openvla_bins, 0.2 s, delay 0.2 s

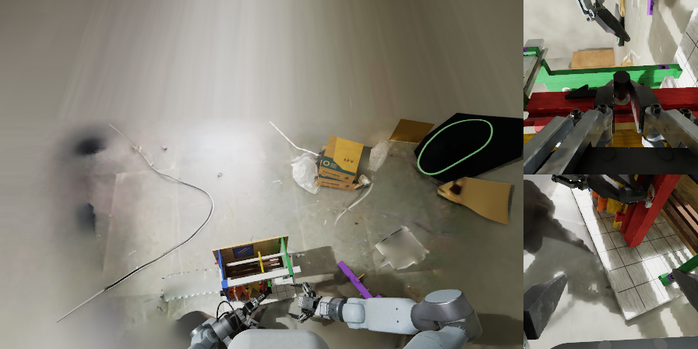R 106 486 1421, -72 7 69, 16 -95 26, 101. L 27 453 1405, 79 -53 32, -3 49 87, 15. Camera 1564, -2 -50 -87

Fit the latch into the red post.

128 128 128 128 128 128 255 128 126 129 131 127 127 0
